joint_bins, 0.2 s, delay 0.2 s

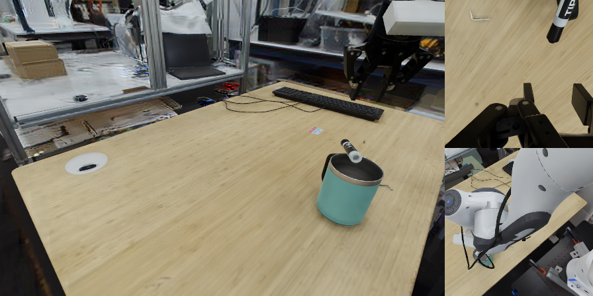R joints 7 2 25 -141 -27 142 105, 429 218 216, 14 -20 -97, 80 60 -1, 40. Camera 314 746 360, 59 -62 -52, -71 -70 3

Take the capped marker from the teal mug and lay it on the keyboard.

129 136 130 132 140 133 141 116
